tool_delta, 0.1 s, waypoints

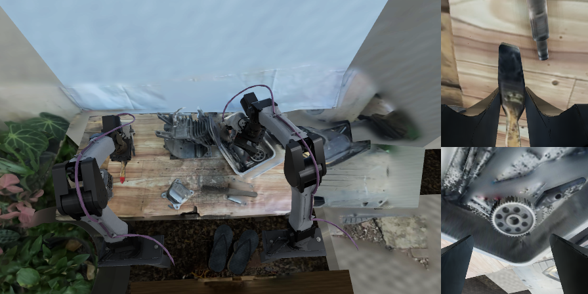R 143 844 499, -14 99 6, 39 0 92, 86. L -414 886 459, -19 91 36, 98 16 11, 26. Camera 925, 0 86 51, 100 0 0

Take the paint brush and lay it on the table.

R488503514501497501501 L482500515500494500485
